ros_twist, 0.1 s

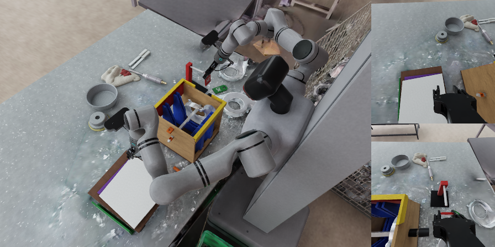R 375 -203 203, 38 -2 -93, -6 -100 0, 42. L 386 321 206, 26 -4 -97, -14 -99 0, 51. Camera -27 595 1090, 31 -46 -83, -83 -56 0

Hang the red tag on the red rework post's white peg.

right_twist: {linear: {x: 0.019, y: -0.009, z: -0.016}, angular: {x: -0.01, y: 0.03, z: -0.07}}
right_gripper: {position: 0.000}
left_twist: {linear: {x: 0.001, y: 0.004, z: -0.001}, angular: {x: 0.00, y: 0.00, z: 0.00}}
left_gripper: {position: 0.051}
